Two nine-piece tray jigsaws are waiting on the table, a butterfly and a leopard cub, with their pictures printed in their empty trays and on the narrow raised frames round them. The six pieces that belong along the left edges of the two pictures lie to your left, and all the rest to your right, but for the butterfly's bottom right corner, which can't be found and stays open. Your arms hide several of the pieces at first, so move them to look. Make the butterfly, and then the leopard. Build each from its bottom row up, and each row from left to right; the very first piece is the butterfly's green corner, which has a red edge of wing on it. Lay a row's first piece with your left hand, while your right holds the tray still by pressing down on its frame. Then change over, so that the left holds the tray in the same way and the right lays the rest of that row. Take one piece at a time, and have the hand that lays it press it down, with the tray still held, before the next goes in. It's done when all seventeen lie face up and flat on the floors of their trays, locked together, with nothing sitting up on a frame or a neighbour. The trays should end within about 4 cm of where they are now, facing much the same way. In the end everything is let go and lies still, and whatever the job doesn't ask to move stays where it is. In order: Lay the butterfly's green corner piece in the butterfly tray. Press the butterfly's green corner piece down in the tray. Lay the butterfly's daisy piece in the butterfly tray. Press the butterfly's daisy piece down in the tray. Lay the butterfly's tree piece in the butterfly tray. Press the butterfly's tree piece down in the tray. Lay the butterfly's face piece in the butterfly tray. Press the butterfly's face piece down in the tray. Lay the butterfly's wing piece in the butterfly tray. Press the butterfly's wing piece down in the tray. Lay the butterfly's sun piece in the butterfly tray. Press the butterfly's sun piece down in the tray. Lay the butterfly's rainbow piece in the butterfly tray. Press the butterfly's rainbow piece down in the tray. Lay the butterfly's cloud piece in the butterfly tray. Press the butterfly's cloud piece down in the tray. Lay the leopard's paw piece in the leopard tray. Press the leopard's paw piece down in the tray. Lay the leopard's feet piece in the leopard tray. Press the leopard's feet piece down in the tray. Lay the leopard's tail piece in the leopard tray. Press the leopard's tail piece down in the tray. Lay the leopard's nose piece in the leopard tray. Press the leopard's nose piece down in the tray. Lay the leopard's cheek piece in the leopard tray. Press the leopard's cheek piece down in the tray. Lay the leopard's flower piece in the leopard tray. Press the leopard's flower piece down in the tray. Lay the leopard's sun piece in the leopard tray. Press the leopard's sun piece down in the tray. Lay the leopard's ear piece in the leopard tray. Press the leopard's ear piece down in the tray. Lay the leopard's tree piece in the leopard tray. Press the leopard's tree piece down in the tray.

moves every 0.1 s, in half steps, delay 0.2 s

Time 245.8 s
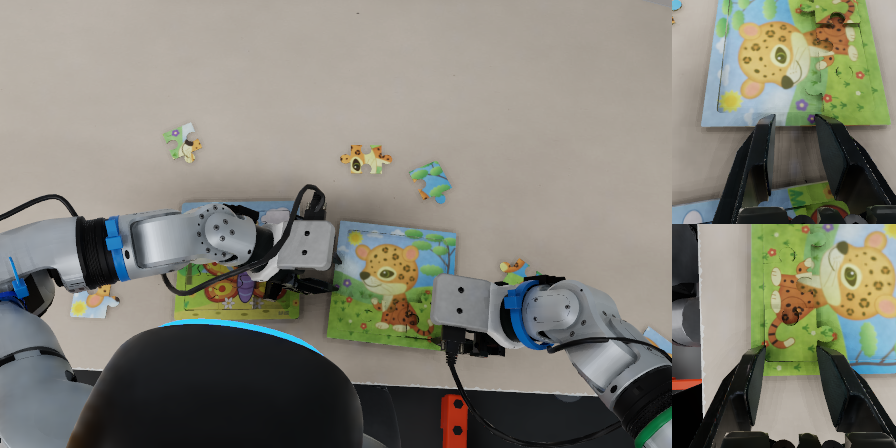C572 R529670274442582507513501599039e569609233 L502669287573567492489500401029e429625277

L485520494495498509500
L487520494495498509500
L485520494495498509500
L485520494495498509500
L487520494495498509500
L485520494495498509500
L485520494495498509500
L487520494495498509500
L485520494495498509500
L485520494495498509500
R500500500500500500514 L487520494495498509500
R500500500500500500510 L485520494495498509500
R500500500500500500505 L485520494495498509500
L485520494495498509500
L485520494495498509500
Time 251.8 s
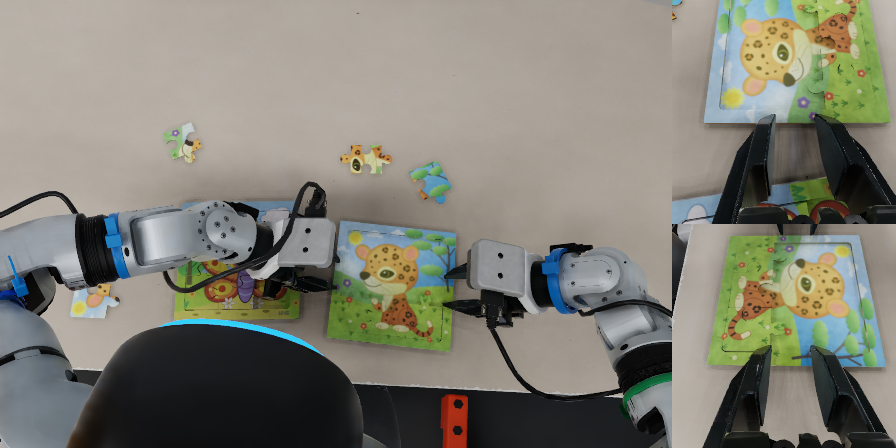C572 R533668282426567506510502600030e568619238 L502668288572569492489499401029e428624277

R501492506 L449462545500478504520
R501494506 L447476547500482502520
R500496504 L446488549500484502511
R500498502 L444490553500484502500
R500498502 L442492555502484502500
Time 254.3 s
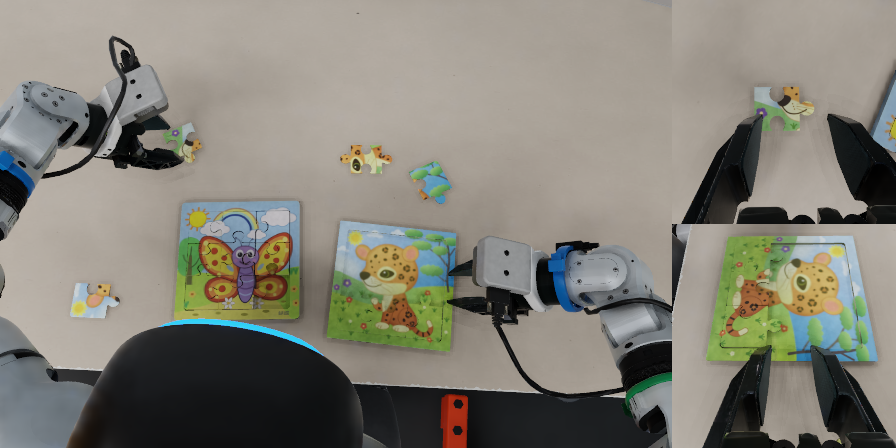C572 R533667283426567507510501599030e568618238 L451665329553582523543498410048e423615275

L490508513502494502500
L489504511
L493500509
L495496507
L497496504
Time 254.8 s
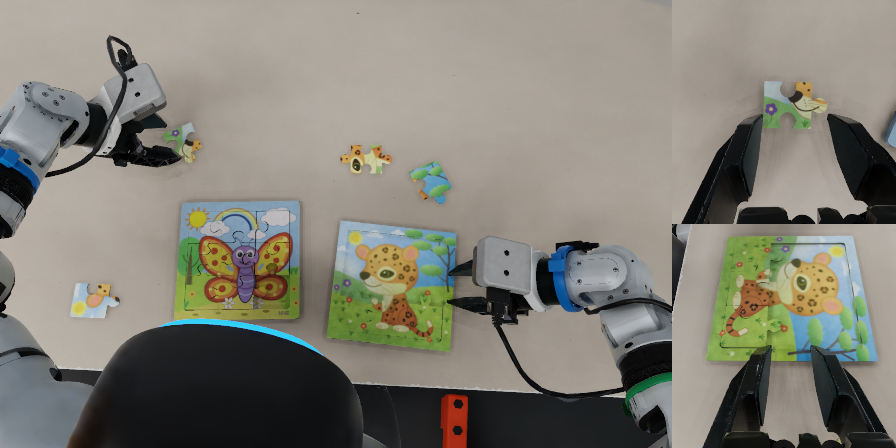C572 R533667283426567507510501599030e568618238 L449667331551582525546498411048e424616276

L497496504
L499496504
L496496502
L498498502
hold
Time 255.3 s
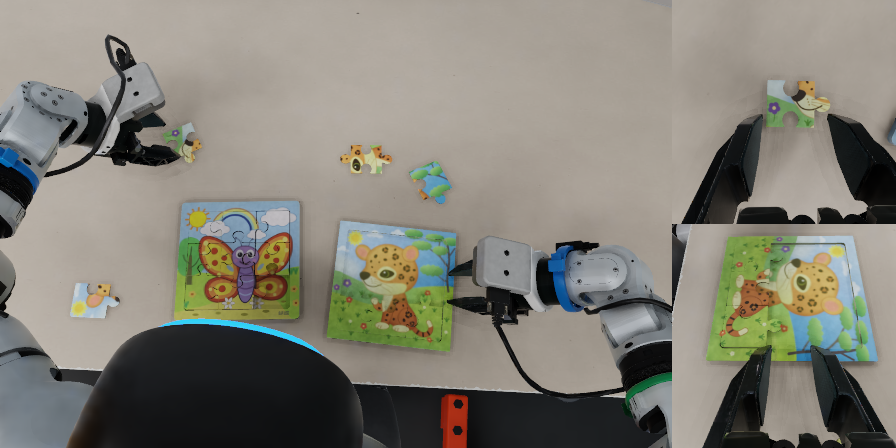C572 R533667283426567507510501599030e568618238 L449667331551582525546499411048e424616276

L499502504500502502500
L499506504500504502500
R502508500 L500506502
R502514500 L502504500
R502518500 L502512500
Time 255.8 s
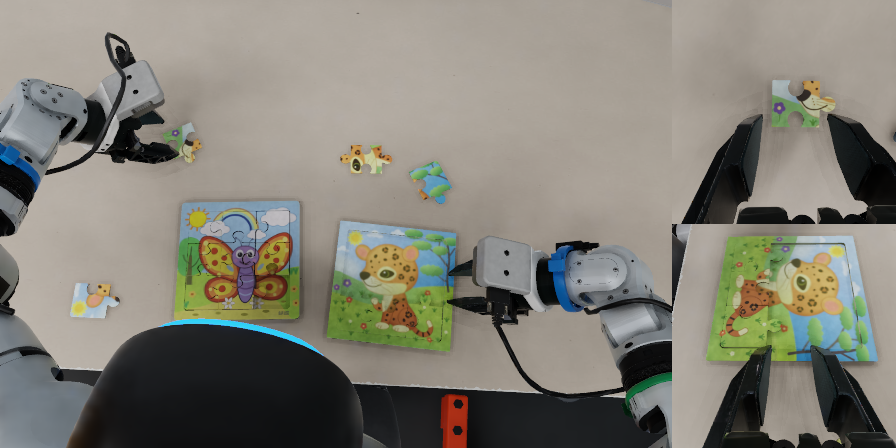C572 R533667283426567507510501599030e568619238 L448667332550582526545500411048e425616277

R502518498 L502520500498504498500
R503518494498498496500 L501526496
R505520489496500497500 L495530491494502503500
R506520487494500497500 L495522491
R506520485492500497500 L499514494
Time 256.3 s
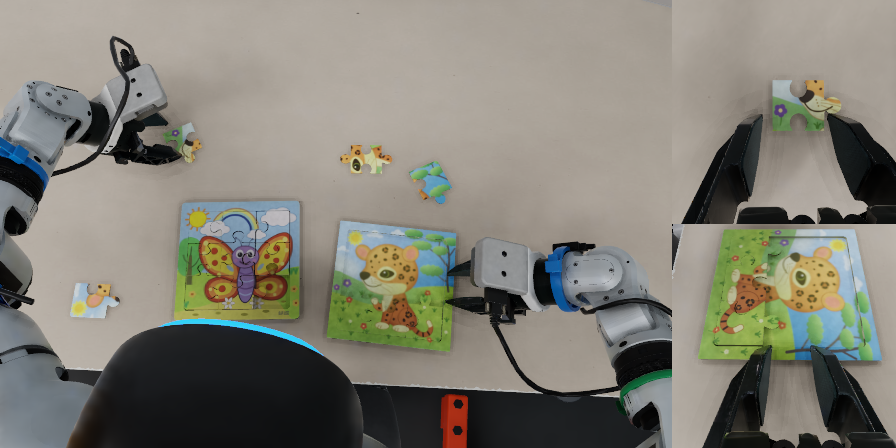C572 R533670283426567507510501599030e567620238 L449670333551582525544500410048e427618278

R504518485492500497500 L499512492496500500486
R504518487492502497500 L499512492496500500486
R504516487494502497500 L501510490496500500492
R503516488494500497500 L501510490
R502516486492500497500 L501510492
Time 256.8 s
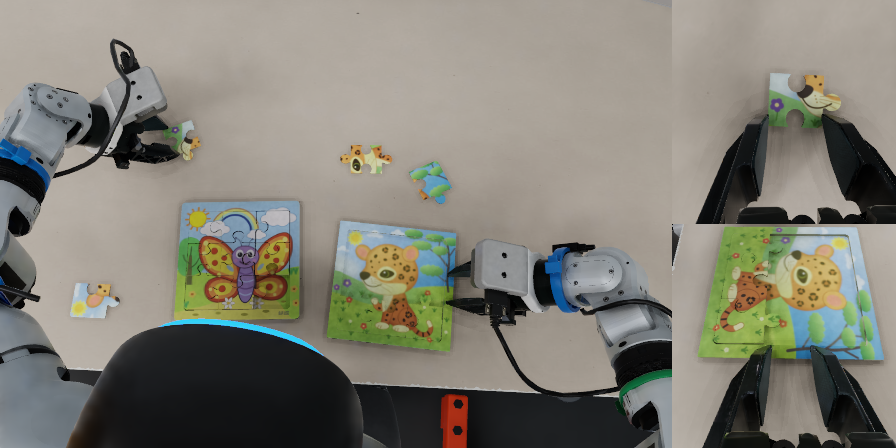C572 R534670283426567507510500600030e567620239 L448671333551582525544500410039e427618278

R504516487492502497500 L499510492
R504516487492500497500 L501500496498500498506
R504516487494500497500 L502494498
R504516487494502497500 L502488500
R503516488494502497500 L502484500
R504516487494500497500 L502478502
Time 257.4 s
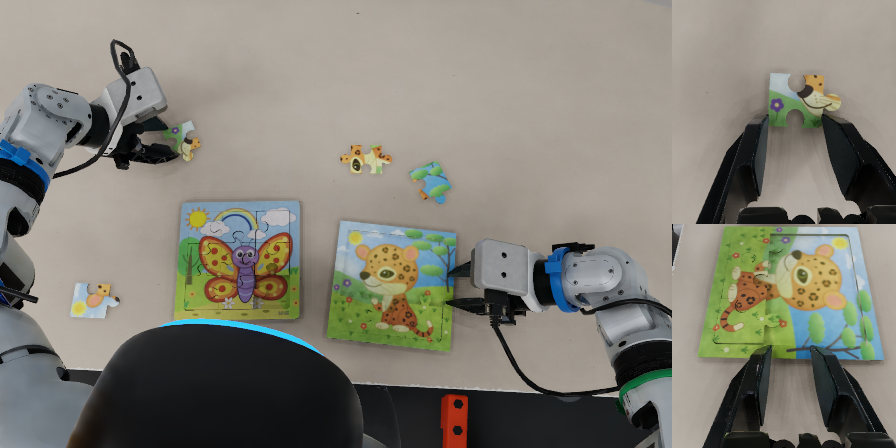C572 R534670283426567507509500600030e567620239 L448671332551583525544500410039e427618278

R504516487492500497500 L503474506
R504516487492500497500 L503468510506500497500
R503516488494502497500 L506470513508502497500
R503516488494502497500 L506474513508502497500
R504516487494502497500 L506478513508502497500
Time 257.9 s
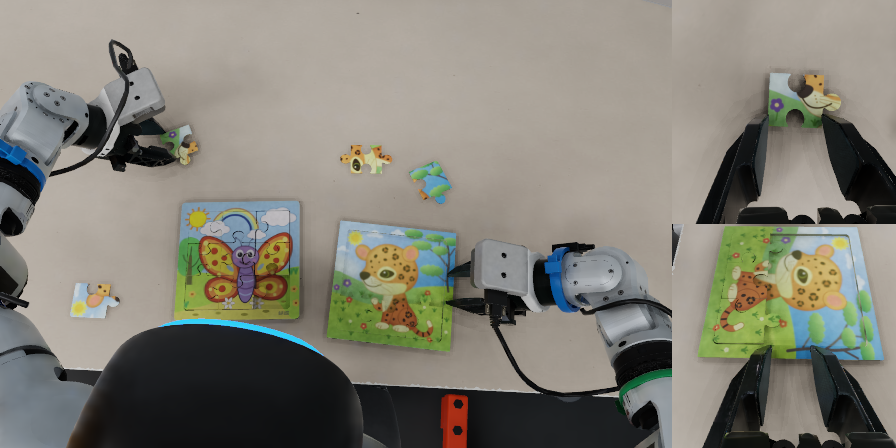C572 R533670283426567507509500600030e567620239 L448670331550584522544497410039e426617278

R504516487492500497500 L506480513508500497500
R504516487492500497500 L506480513508500497500
R504516487492500497500 L505484511506500497500
R503516488494502497500 L501488508
R503516488494502497500 L500494504
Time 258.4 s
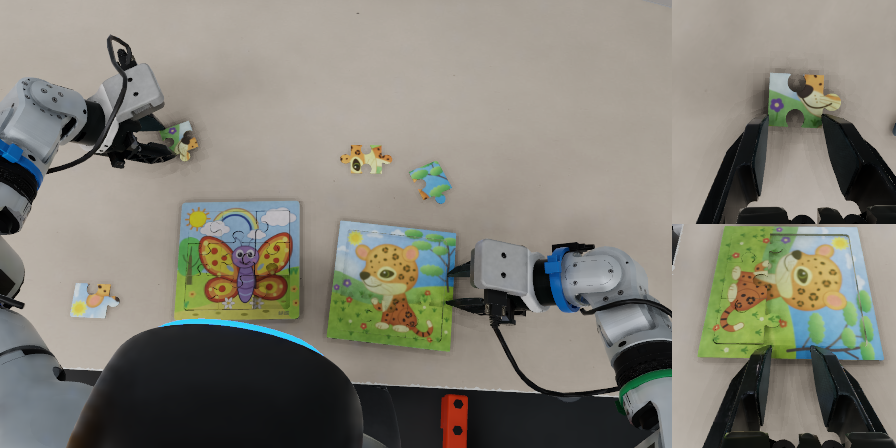C572 R533670283426567507509500600030e567620239 L448668331550583523544498410039e426616277

R504516487494502497500
R504516487492500497500
R504516487492500497500
R503516488492500499500
R504516487494502497500
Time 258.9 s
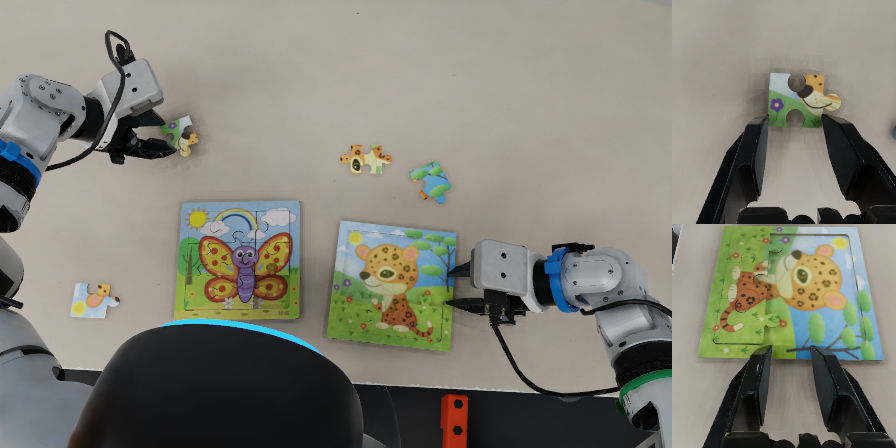C572 R533670283426567507509500600030e567620239 L448667332551583524544499410039e426616278

R504516487494502497500
R503516488494502497500
R504516487492502497500
R504516487492502497500
R504516487492502497500 L515488494500488500500
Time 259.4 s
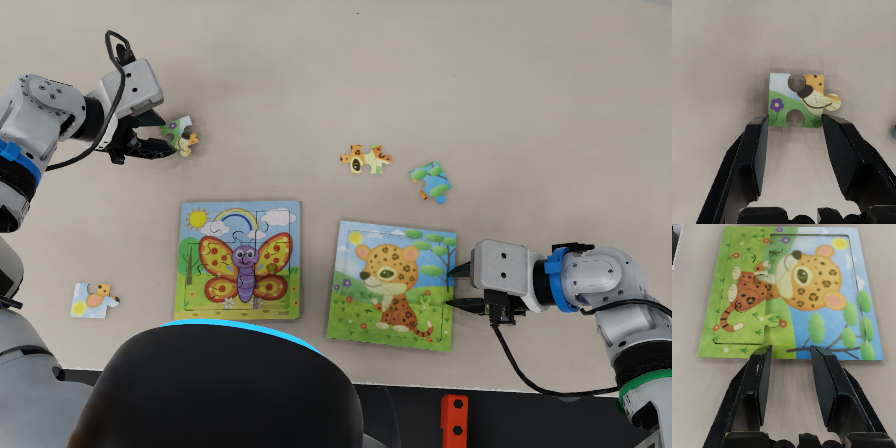C572 R533670283426567507509500600030e567620239 L448667332551583524544499410039e425616277

R504516487492502497500 L533474486500476500500
R504516487492502497500 L559478475500468500500
R504516487492502497500 L580492466498466498500
R504516487494502497500 L573500467498472498500
R504516487494502497500 L569498469498470498500
R504516487494502497500 L575498471498468498500
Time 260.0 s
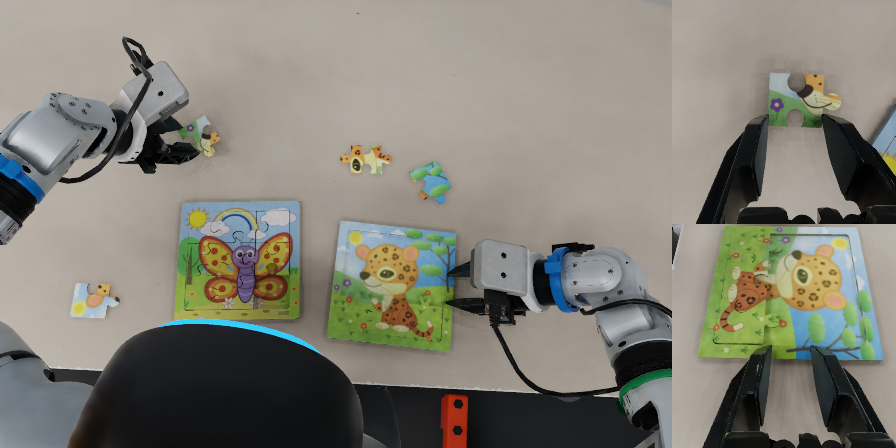C572 R533670283426567507509500600030e567620239 L457664329544583535561501421039e422614275

R504516487492500497500 L571498471498472498500
R504516487492500497500 L571496469500470498500
R504516487492500497500 L571494471500466498500
R504516487494502497500 L569494471500472496500
R504516487494502499500 L565492472500470498500e549556508
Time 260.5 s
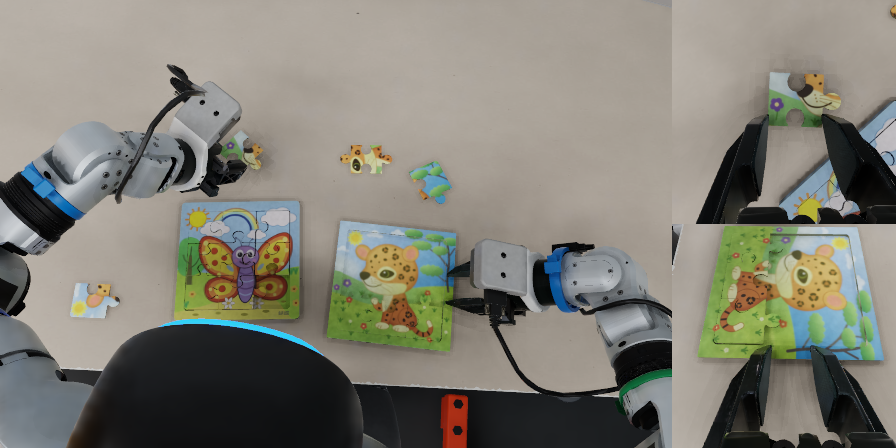C572 R533670283426567507509500600030e567620239 L471664323534583544578501437039e426620276

R504516487494502497500 L567496472500466498500e561562505
R504516487492502497500 L569494471500470496500
R503516488492502497500 L560494477502466500500
R504516487492502497500 L565502474502466500500
R504516487492502497500 L565506470500470498500
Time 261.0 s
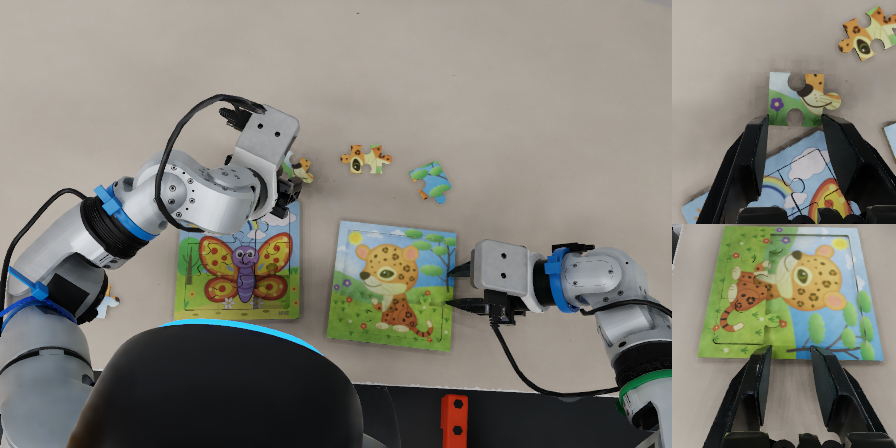C572 R533670283426567507509500600030e567620239 L486663318523583551590501457039e438632278

R504516487492502497500 L554518477500464502500
R504516487492502497500 L552534480502456502500
R504516487492502497500 L544538482502460502500
R504516487492502497500 L525532489504466503500
R504516487492502497500 L511520495504482503500
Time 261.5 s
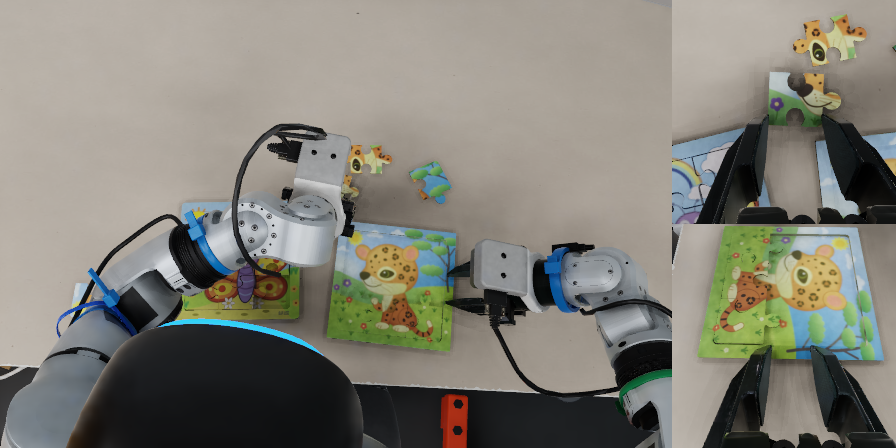C572 R533670283426567507509500600030e567620239 L500667312511583554598499482039e453639276

R504516487492502497500 L511512493502494500500
R504516487492502497500 L509506493
R504516487492502497500 L509502495e507508491
R504516487494502497500 L509500495502502498514e507508491
R504516487494502497500 L510498497502502500510
